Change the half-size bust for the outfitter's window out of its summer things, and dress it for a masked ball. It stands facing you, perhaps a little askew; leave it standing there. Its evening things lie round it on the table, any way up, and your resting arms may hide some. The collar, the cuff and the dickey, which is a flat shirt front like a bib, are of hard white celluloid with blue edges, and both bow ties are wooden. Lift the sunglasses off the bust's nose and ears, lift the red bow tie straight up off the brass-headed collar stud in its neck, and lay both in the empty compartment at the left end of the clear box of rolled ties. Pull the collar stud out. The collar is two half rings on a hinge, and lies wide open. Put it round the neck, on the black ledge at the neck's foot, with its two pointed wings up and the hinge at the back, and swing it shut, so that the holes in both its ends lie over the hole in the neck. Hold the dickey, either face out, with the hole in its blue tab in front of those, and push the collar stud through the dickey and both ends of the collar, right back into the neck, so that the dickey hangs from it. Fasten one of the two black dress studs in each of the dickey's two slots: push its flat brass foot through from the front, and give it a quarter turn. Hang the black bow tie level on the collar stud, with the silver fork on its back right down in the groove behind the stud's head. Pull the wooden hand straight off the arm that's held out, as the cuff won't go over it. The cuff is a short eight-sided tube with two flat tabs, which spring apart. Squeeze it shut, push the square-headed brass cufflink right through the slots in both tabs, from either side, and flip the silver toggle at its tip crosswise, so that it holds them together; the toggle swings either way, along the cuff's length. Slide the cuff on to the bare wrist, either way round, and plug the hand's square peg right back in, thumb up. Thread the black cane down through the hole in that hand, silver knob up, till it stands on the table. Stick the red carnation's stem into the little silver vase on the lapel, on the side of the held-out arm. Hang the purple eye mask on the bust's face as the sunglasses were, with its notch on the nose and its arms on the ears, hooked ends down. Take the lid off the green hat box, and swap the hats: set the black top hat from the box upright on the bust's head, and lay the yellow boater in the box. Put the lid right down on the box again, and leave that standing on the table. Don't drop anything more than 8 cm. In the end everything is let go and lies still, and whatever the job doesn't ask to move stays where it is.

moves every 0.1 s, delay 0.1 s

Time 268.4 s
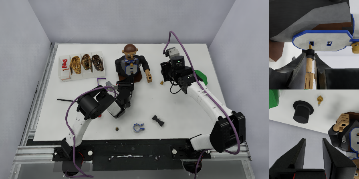C560 R553694388489560579405518474037 L502716399497500600499400500015

L501498501
L502499500
L503498500
L502499500
L502499500
hold
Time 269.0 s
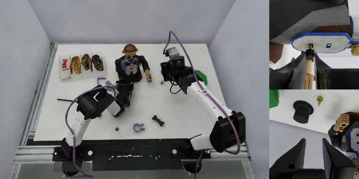C560 R553694388489560579405518474037 L502716400497500600498400499015

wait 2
L500500501
L500500502
L500500503
L499501504
L498502505
L498503505
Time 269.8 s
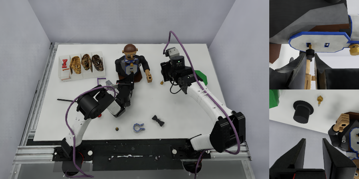C560 R553694388489560579405518474037 L502715400498499600497400499015

L498504504
L499505503
L498505502
L497506502
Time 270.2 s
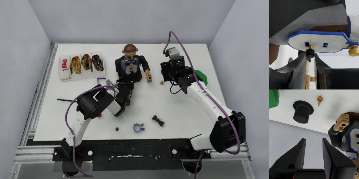C560 R553694388489560579405518474037 L503714401498498600497400498015

L497506502
L497505502
L497505502
L497504502
L497503501
L497503501
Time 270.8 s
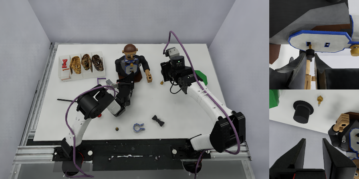C560 R553694388489560579405518474037 L503715401499499600498400499015

L498501501
L498500501
L498500501
L498500501
L498500501
L498500501
L498500501
L498500501
L498500501
L498500501
L499500498
L500500495
L500500493
L501501491
L500501491
L501501491
L501501491
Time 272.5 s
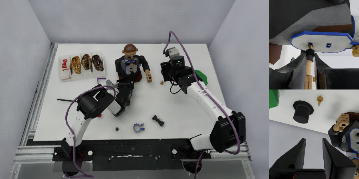C560 R553694388489560579405518474037 L503715401498499600498400499015

L501501491
L502501491
L502500492
L502500492
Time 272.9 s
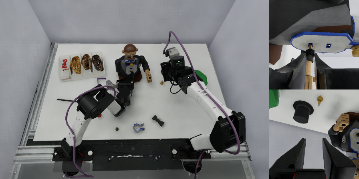C560 R553694388489560579405518474037 L502716401497500600498400500015

L504500493
L506499494
L506497496501503499490
L507495497501503499490
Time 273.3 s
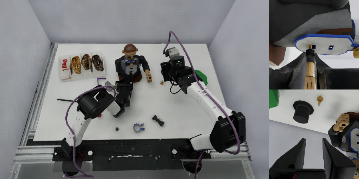C560 R553694388489560579405518474037 L500717400494500600499400500015

L506495498501503499490
L504496499
L503496500
L502496500
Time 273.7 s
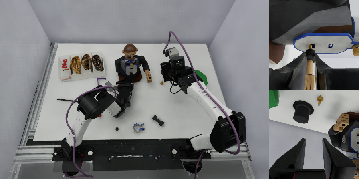C560 R553694388489560579405518474037 L501717399496500600499400500015

L502497500
L501497500
L500497500
L500497500
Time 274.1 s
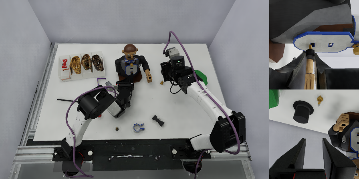C560 R553694388489560579405518474037 L502717399497500600499400500015

L499497500
L499497500
L499497500
L500497501
L500497501
L500496500
L500495500
L500495500
L500498500
hold
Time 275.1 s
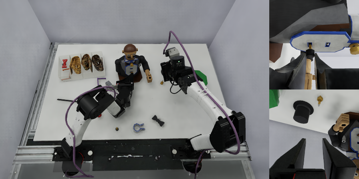C560 R553694388489560579405518474037 L502715399497499600498400499015

L499503500
L500503500
L499503500
L500503500
L500503500
L500503500
L500503500
L500503500
L500503500
L500503500
L500503500
L500503500
L500503500
L500503500
L500503500
L500503500
L500503500
L500503500
L500503500
L500503500
L500503500
L500503500
L500503500
L500503500
L500502500
L500503501
L499504502
L498503503
L498502504
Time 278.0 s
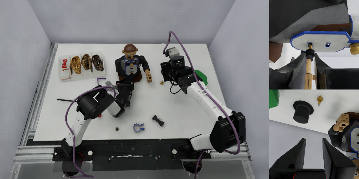C560 R553694388489560579405518474037 L502716399497500600498400500015

L500499503
L500498503
L500498503
L500498503
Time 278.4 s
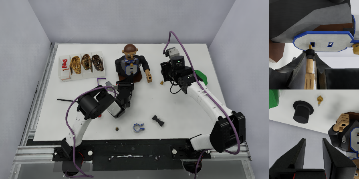C560 R553694388489560579405518474037 L502716399497500600499400500015

L500498503
L500497503
L500497503
L500496503
L499496503
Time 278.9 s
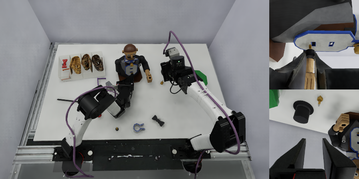C560 R553694388489560579405518474037 L502717399498500600499400500015

L499496503
L500496502
L501496501
L501497500
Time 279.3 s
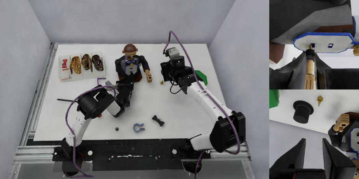C560 R553694388489560579405518474037 L502716400497500600499400500015

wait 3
L500498500500499499490
L500497501
L500497502
L500497502
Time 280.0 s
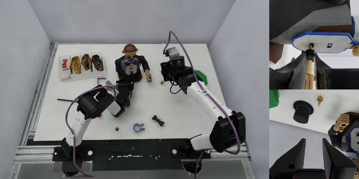C560 R553694388489560579405518474037 L502716400497500600498400500015

L499497501
L499498501
L499498501
L499497501
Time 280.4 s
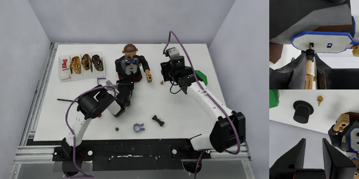C560 R553694388489560579405518474037 L502716400497500600498400500015

L499497501
L499497501
L499497500
L499496500
L499496500
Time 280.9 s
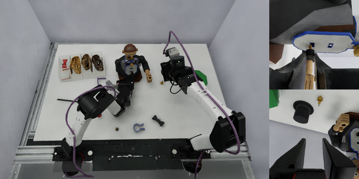C560 R553694388489560579405518474037 L502716400497500600498400500015

L499496500
L499496500
L499496500
L499496500
L498497500
L497497500
L497499499
L497501499
L498502498
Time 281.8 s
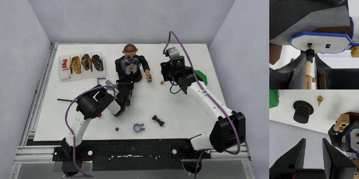C560 R553694388489560579405518474037 L502715401497500600498400500015

L497501498
L497502498
L497502498
L498502498
L498502498
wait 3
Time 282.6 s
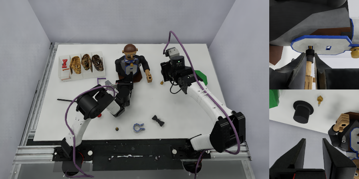C560 R553694388489560579405518474037 L501716400497500600498400500015

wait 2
L501500502501500501490
L500500504501501502490
L500500506
L499501508501501503490
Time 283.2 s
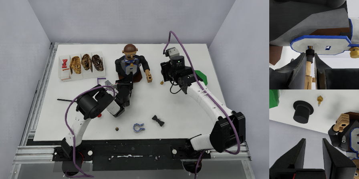C560 R553694388489560579405518474037 L501715401497500600497400499015

L500501507501501503490
L503501505
L504501504
L504501503
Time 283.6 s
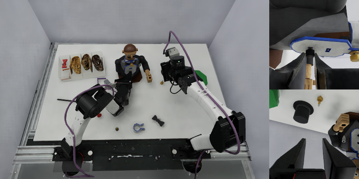C560 R553694388489560579405518474037 L499715402497499600499400499015

L504501503
L504501503
L503501503
L503502503
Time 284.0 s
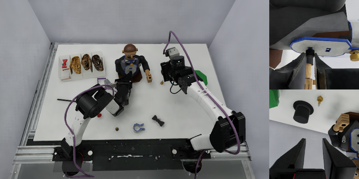C560 R553694388489560579405518474037 L500715402497499600500400499015

L502502503
L502502502
L501502502
L501502502
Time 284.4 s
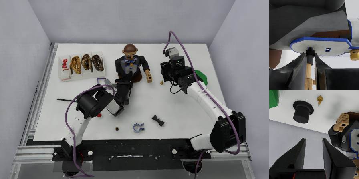C560 R553694388489560579405518474037 L500715402498498600500400498015

L501502502
L501502502
L500502502
L500502502
L500502502
L499502502
L499502502
L499502502
L499502502
L499501501499500502490
L499501501499500503490
L500501500499500504490
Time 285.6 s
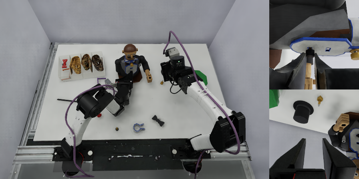C560 R553694388489560579405518474037 L501715402498498600500400498015

L500501499499500505490
L500500499499499504490
L499500499499499503490
hold
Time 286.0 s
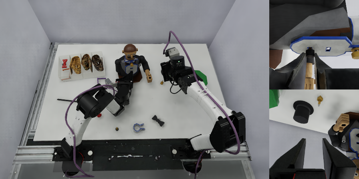C560 R553694388489560579405518474037 L501715402498498600503400498015

hold
L499500501
L498500503
L499500503
L499500502
L498500502
L498500503
L498500503
L498500503
L498500503
L498500503
L498500503
L498500503
L498500503
L498500503
L498500503
L499500502
L499501501
L500501500
L501501499
L502501498
L502502498
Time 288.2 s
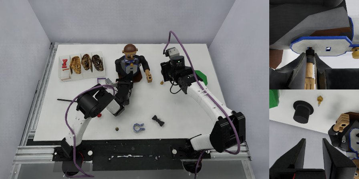C560 R553694388489560579405518474037 L501715402498498600504400498015

L501502498
L501501498
L501501498
L501501498
L501501498
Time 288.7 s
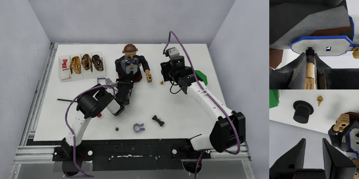C560 R553694388489560579405518474037 L502715402498498600504400498015

L500501498
L500501498
L500501498
L499501498
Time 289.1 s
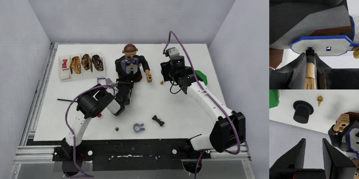C560 R553694388489560579405518474037 L502715402498498600504400498015

L498501499
L498501499
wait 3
L499501499499500503490
L500501499498500505490
L500502499497500509490
L500502499496500513490
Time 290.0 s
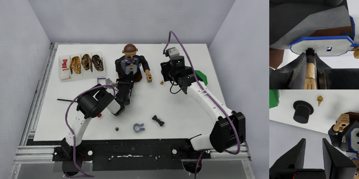C560 R553694388489560579405518474037 L502716402497499600505400499015

L499501499495499517490
L499501499494499520490
L499501499494499522490
L499501499494499523490
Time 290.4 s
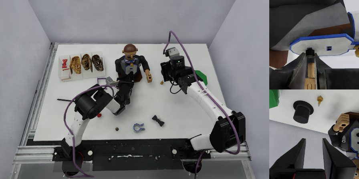C560 R553694388489560579405518474037 L501715402497502600518402502015

L499501500495499523490
L500501500495499523490
L501500500495500523490
L501500500494500523490
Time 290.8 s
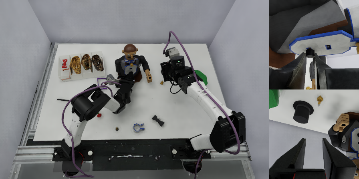C560 R553694388489560579405518474037 L501715402495505600535407507015

L501500500494500524490
L501500500494500524490
L501500500494500524490
L500500500494500523490
